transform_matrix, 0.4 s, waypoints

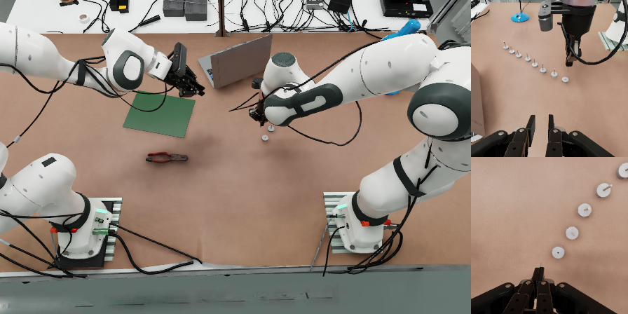R 343 -165 135, -1 6 -100, 1 -100 -6, 3. L 422 75 245, -2 -72 -69, -100 1 1, 22. Camera -222 -25 1076, 40 -3 -91, -3 -100 2
right matrix: 1.000 0.007 -0.005 0.343 0.007 -0.998 0.060 -0.165 -0.005 -0.060 -0.998 0.135; gripper: 0.003
left matrix: -0.003 -1.000 -0.016 0.422 -0.695 0.014 -0.719 0.075 0.719 0.009 -0.695 0.245; gripper: 0.022

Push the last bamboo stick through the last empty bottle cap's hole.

right matrix: 1.000 -0.012 -0.006 0.336 -0.012 -1.000 -0.002 -0.192 -0.006 0.002 -1.000 0.074; gripper: 0.000
left matrix: -0.002 -1.000 -0.012 0.420 -0.708 0.010 -0.706 0.083 0.706 0.007 -0.708 0.248; gripper: 0.021
